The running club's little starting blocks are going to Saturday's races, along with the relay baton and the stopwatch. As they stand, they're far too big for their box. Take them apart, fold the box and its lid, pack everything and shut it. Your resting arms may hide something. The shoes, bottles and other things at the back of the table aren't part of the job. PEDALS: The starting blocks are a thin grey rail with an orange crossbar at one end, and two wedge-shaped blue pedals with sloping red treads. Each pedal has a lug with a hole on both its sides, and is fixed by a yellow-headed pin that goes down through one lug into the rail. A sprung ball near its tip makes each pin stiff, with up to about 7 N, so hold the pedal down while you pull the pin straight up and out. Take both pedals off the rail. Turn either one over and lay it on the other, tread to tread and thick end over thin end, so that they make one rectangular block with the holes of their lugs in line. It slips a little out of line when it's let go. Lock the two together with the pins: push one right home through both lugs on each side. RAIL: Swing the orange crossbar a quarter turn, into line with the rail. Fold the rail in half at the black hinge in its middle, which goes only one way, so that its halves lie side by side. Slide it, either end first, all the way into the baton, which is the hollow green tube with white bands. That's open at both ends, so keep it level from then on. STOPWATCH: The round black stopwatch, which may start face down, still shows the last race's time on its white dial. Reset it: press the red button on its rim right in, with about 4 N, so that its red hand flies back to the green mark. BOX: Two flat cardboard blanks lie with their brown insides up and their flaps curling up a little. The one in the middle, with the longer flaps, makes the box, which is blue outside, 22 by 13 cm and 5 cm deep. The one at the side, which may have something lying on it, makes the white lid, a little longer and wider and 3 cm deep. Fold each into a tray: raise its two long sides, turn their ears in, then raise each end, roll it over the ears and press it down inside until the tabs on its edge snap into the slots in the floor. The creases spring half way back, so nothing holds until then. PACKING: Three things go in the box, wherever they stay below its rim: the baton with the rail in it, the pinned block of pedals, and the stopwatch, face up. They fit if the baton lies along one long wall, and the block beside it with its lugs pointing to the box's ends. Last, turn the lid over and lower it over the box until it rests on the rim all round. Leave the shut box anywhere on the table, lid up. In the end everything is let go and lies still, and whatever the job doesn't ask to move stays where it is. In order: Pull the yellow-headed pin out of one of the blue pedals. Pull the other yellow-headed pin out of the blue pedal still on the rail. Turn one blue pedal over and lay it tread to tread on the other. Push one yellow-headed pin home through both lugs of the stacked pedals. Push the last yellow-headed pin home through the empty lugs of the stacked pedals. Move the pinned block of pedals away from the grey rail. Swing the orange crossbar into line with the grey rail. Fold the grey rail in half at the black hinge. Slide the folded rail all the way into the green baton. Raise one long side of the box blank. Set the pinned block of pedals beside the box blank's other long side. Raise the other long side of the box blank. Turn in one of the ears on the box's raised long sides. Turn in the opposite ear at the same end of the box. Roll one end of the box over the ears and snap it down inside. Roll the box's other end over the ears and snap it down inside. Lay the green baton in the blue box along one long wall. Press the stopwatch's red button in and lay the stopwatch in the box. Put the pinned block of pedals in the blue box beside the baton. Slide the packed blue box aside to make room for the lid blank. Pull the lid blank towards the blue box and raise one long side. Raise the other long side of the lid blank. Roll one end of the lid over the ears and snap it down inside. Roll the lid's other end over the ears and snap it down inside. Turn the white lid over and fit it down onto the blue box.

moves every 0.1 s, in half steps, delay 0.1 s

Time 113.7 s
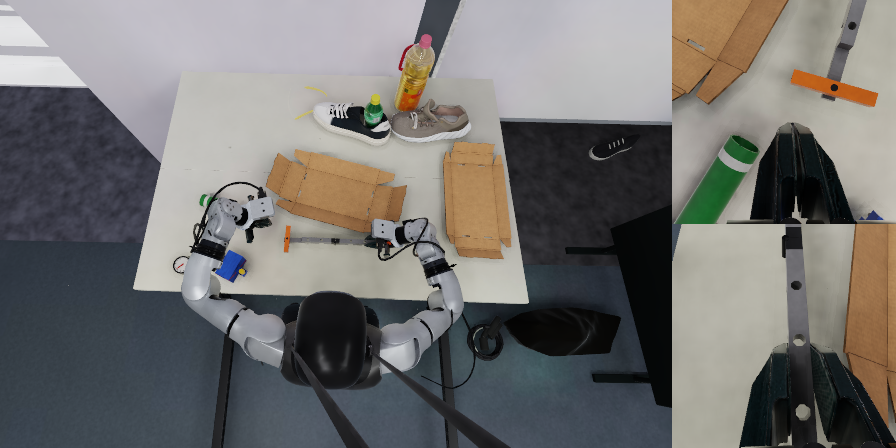C571 R532738320423564500504504600013e576706272 L465728328552584512520502402000e435689277

R494486510507496504490e501488507
R493484508507496504490e503488504
R492484507507498504490
R490484506507498504490
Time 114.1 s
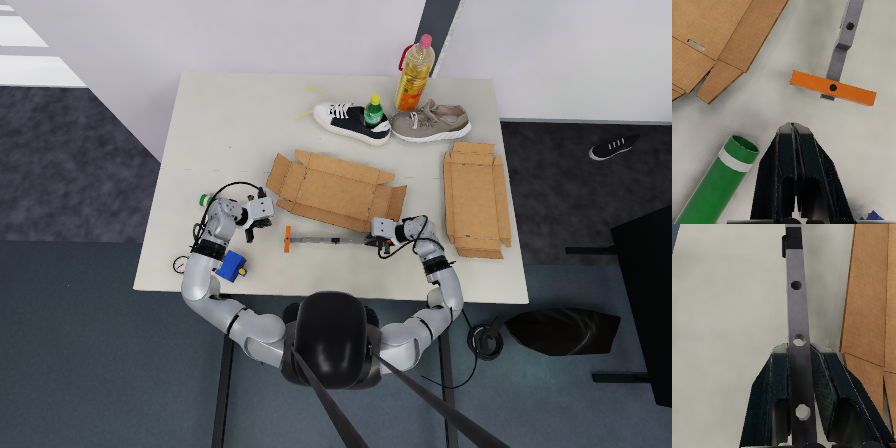C571 R532738321424565499503505600013e575705273 L465728328552584512520502402000e435689277

R492484507507498504490
R494486506504498505490
R496488507
R498492503
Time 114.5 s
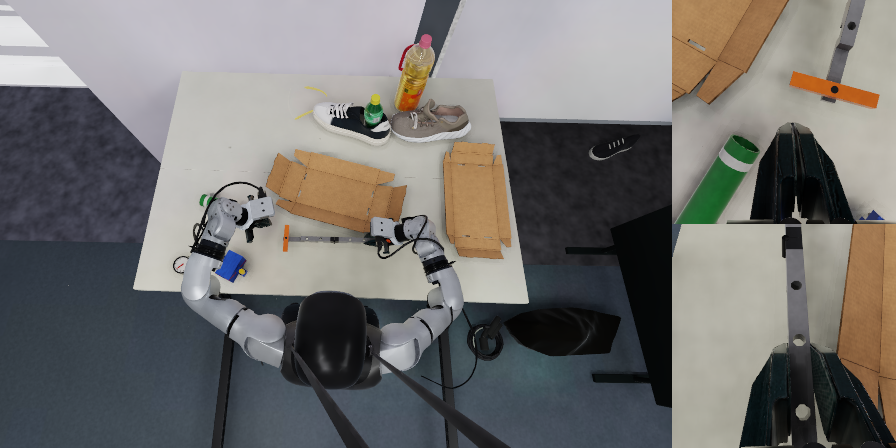C571 R531737322423564500502503600013e575705273 L465728328552584512520502402000e435689277

hold
hold
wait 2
L509520496
L516538493
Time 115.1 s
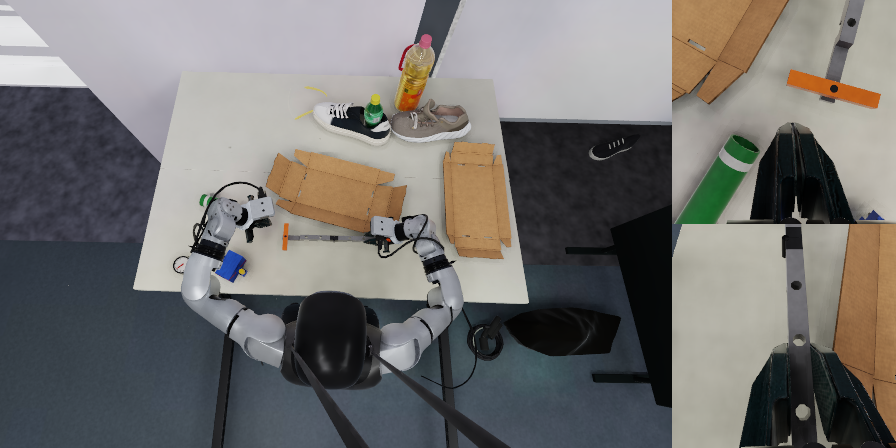C571 R531736322422563500502502600013e575705274 L465728328552584513520502402000e435689277

L523550488
L527552488
L538534501
L550516512
